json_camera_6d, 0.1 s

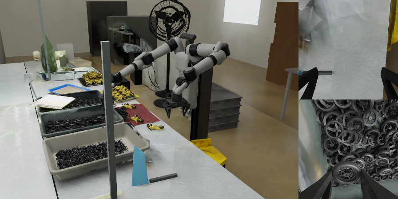R -314 66 1880, -13 95 30, -90 2 -44, 38. L 151 88 1466, 0 93 36, 94 -12 31, 89. Camera 829, 0 -94 -34
{"right": {"position": [-0.314, 0.066, 1.880], "rotation": [0.426, 0.321, -0.846, -0.896, 0.019, -0.444], "gripper": 0.038}, "left": {"position": [0.151, 0.088, 1.466], "rotation": [-0.329, -0.339, 0.882, 0.944, -0.121, 0.306], "gripper": 0.089}}

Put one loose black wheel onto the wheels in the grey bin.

{"right": {"position": [-0.307, 0.090, 1.883], "rotation": [0.436, 0.311, -0.845, -0.894, 0.041, -0.446], "gripper": 0.033}, "left": {"position": [0.151, 0.088, 1.466], "rotation": [-0.329, -0.337, 0.882, 0.944, -0.121, 0.306], "gripper": 0.089}}
